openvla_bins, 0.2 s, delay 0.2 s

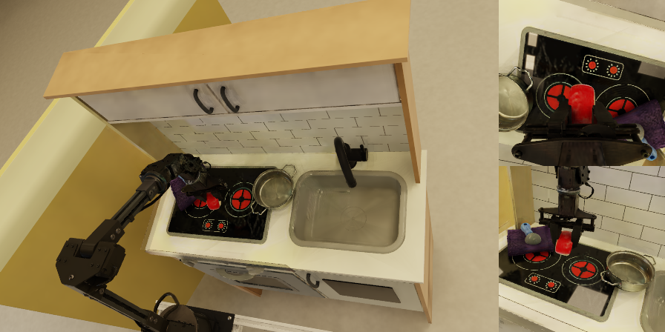R -84 68 948, 39 47 79, -92 22 33, 26. Camera 847, -40 -44 -81

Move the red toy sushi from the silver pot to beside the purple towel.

112 140 144 128 129 128 70
